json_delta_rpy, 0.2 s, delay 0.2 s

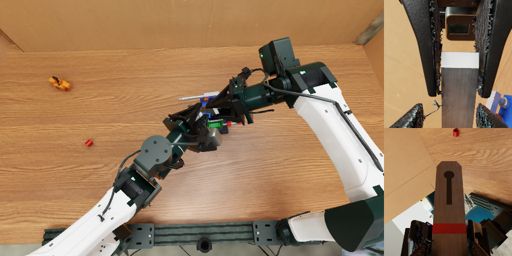R 304 -22 292, -5 88 -47, -44 -45 -78, 22. L 302 6 283, 80 -59 -9, -42 -45 -78, 33. Camera 62 39 785, 37 -2 -93, -3 -100 1

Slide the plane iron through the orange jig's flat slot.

{"right": {"position": {"x": -0.4, "y": 0.3, "z": -0.5}, "grip": 0.00}, "left": {"position": {"x": -6.4, "y": 4.6, "z": 0.0}, "rotation": {"roll": 0.1, "pitch": 0.2, "yaw": -0.2}}}
